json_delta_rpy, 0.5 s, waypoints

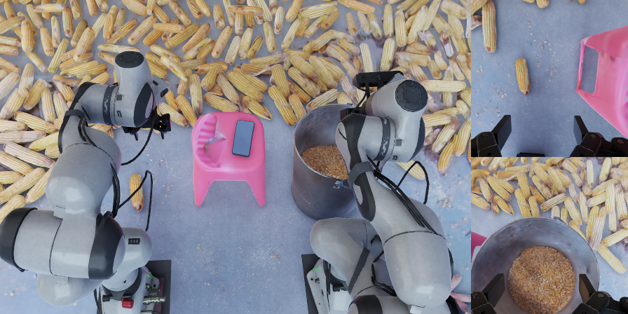R 353 -389 507, 48 -1 -88, 0 -100 2, 88. L 380 240 407, 2 4 -100, 3 -100 -4, 75. Camera -359 -6 1521, 51 -1 -86, -4 -100 -1

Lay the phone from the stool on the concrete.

{"left": {"position": {"x": 20.1, "y": -177.9, "z": -14.7}, "rotation": {"roll": -2.2, "pitch": 1.3, "yaw": -8.0}, "grip": 0.89}}
